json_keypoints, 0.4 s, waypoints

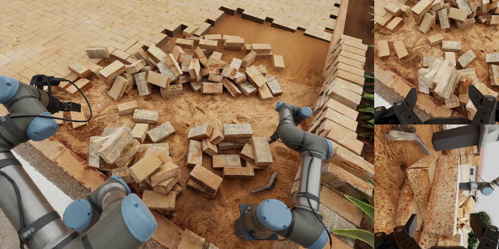R 542 -646 156, -55 79 -27, -11 25 96, 88. L 375 455 716, 49 -1 -87, 1 -100 2, 88. Camera -140 -28 1360, 57 -2 -82, -1 -100 1
{"right": {"points": [607.8, -740.9, 188.0, 547.5, -659.4, 104.2, 535.8, -632.6, 207.8]}, "left": {"points": [316.6, 456.3, 820.9, 375.2, 401.3, 716.8, 374.5, 508.8, 715.2]}}

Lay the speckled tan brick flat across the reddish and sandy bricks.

{"right": {"points": [599.5, -729.0, 171.9, 538.8, -648.0, 87.9, 527.8, -620.5, 191.3]}}
